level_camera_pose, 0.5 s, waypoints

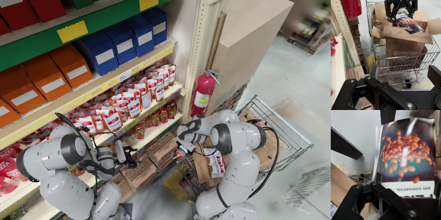R 133 1272 508, -27 91 -30, -73 1 68, 78. L -162 1185 445, 80 50 33, 38 0 -93, 88. Camera 1133, 1 82 57, 100 -1 0
R533818377473591470427501568078 L460796361580550533538500407088

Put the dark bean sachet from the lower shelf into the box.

R586828377495590458401500511038 L460796362581549533537500407088
